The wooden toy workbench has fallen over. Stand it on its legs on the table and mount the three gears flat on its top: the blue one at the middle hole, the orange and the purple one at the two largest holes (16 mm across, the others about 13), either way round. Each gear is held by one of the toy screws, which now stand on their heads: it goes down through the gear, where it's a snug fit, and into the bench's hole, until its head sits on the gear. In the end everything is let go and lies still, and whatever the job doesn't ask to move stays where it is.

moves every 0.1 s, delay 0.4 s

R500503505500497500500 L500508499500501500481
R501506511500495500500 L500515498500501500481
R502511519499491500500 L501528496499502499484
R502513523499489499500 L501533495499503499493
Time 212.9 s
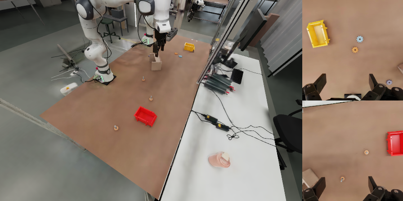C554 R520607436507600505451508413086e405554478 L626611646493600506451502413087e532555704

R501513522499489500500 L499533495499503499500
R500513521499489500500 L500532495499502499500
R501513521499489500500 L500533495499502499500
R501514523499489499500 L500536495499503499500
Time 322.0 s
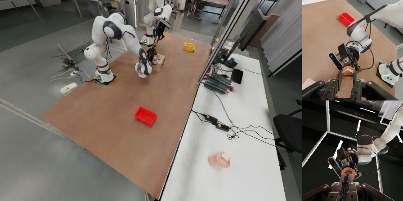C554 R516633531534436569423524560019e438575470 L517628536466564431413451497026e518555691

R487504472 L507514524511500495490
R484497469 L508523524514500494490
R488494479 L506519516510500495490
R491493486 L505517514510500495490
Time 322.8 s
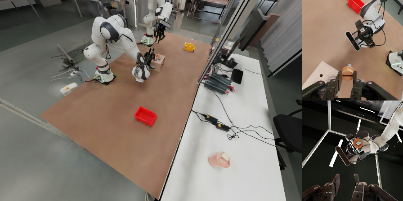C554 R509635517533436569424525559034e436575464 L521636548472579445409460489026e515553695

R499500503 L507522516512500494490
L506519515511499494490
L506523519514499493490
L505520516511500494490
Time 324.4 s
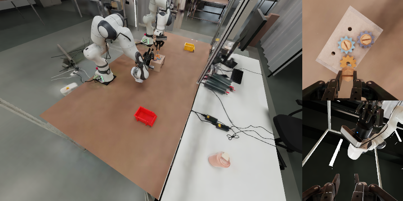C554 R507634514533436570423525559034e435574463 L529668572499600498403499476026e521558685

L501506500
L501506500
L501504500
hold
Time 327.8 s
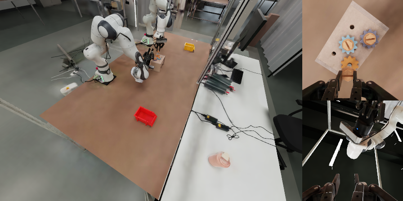C554 R507634514533436570423525559034e435574463 L530672572499600502403499476025e523560682

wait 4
L500501500
hold
L500501500
L500501500
hold
L500503500
L500504500
L500504500
L500505501
L500506501
L500507501
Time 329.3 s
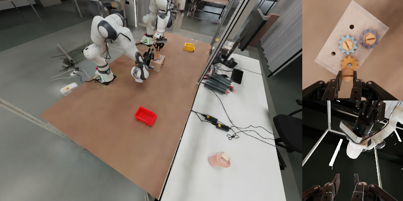C554 R507634514533436570423525559034e435574463 L530673572499600502403499476025e523560682

L500508501
L500509502
L500509502
L500510502
L500510502
L500511502
L500511502
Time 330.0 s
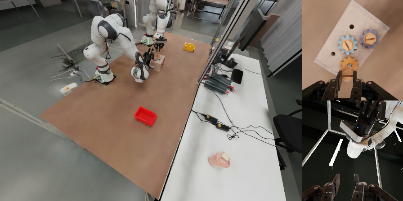C554 R507634514533436570423525559034e435574463 L530673572499600501403499476025e523560682

L500511503
L500510503
L500510503
L500509503
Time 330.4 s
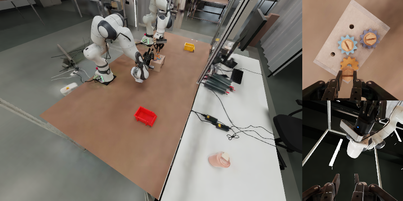C554 R507634514533436570423525559034e435574463 L530674572499600501403499476025e523560682

L500508502
L500507502
L500507503
L500506502
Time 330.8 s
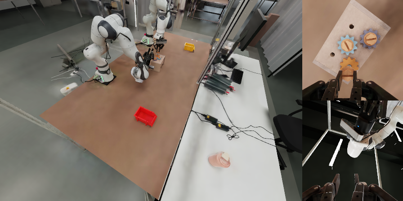C554 R507634514533436570423525559034e435574463 L530675572499600501403499476025e523560682

L500506502
L500505502
L500505502
L500504502
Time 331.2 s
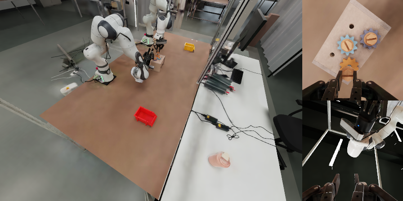C554 R507634514533436570423525559034e435574463 L530676573499600501403499476025e523561681

L500504502
L500506502
L500507501
L500509501
L500510502
L500511502
L500511502
L500511503
L500511503
L500510503
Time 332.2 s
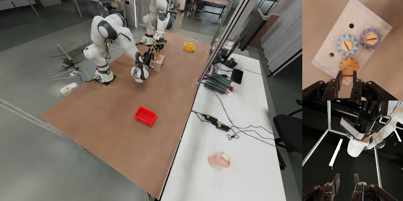C554 R507634514533436570423525559034e435574463 L530677573499600501403499476025e524561681

L500510503
L500510503
L500511502
L500511502
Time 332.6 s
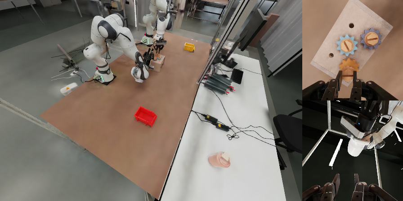C554 R507634514533436570423525559034e435574463 L530678573499600501403499476025e524561681

L500511502
L500510502
L500509502
L501502499
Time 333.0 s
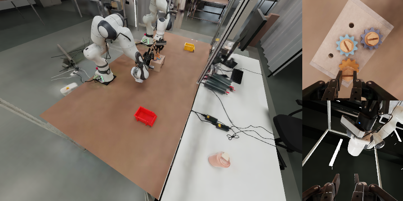C554 R507634514533436570423525559034e435574463 L530679573499600501403499476025e524562680

L501499499
L500501500
L500502500
L500502499
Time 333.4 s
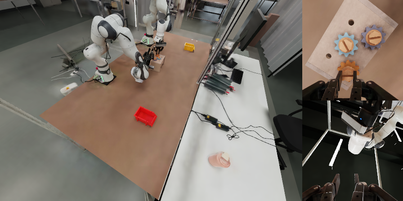C554 R507634514533436570423525559034e435574463 L530682573499600502403499476025e525562679

L501502499
L501502499
L501502499
L500502499
L500502499
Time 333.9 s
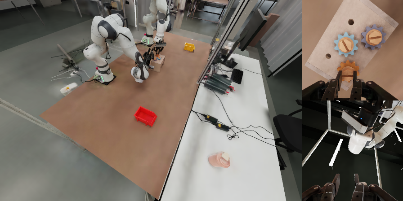C554 R507634514533436570423525559034e435574463 L530683574499600502403499476025e525563679

L500502499
L500503499
L501504499
L500505499
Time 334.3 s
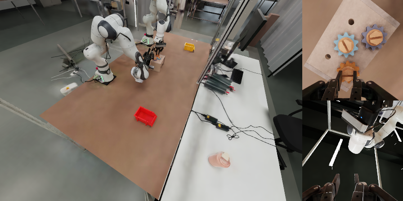C554 R507634514533436570423525559034e435574463 L530684573499600502403500476025e525563679

L500506499
L500507499
L500508499
L500509499
L500510499
L500511499
L500512499
L500513499
L500514499
L500515499
L500516499
L500516499
L500518499
L500520499
L500500500
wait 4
L500501500500500500514
L500501500500500500514
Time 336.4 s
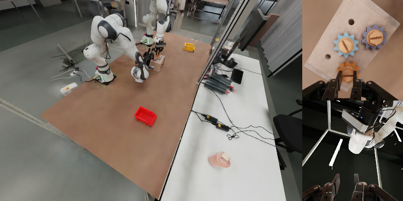C554 R507634514533436570423525559034e435574463 L530684573499600502403500476025e525563679

L500498500500500500514
L500493499500500499507
L500482500
L499474502
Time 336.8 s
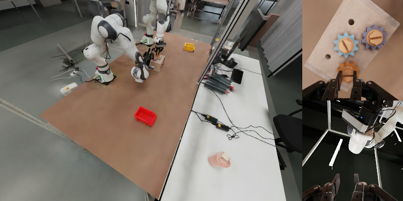C554 R507634514533436570423525559034e435574463 L530684574499600502403500476032e525563679

L498465508
L497461514
L497457519
L496457521
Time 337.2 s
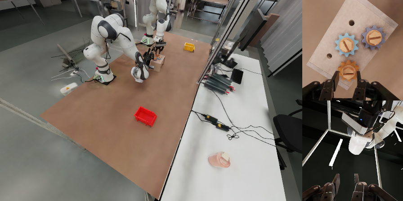C554 R507634514533436570423525559034e435574463 L530679573500600501403500476039e523561682

L496469517
L497480511
L498494504
L500497502
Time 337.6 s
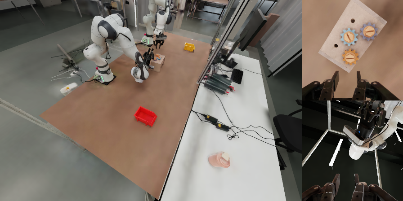C554 R507634514533436570423525559034e435574463 L529662580500600501403501476039e517555690

hold
hold
hold
hold
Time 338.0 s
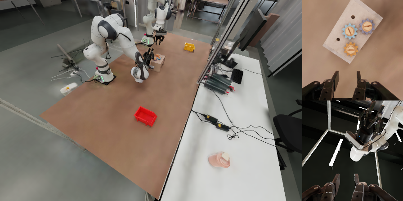C554 R507634514533436570423525559034e435574463 L528657582500600502403500476039e513553695

hold
hold
hold
hold
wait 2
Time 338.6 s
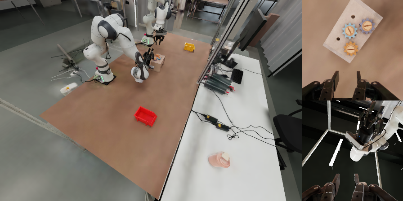C554 R507634514533436570423525559034e435574463 L528657583500600502403500476039e513553695

hold
hold
hold
hold
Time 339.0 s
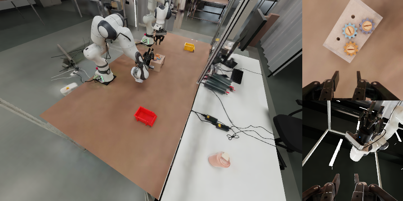C554 R507634514533436570423525559034e435574463 L528657583500600502403500476039e513553695

hold
hold
hold
hold
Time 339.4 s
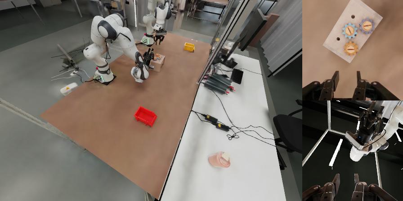C554 R507634514533436570423525559034e435574463 L528657583500600502403500476039e513553695

done
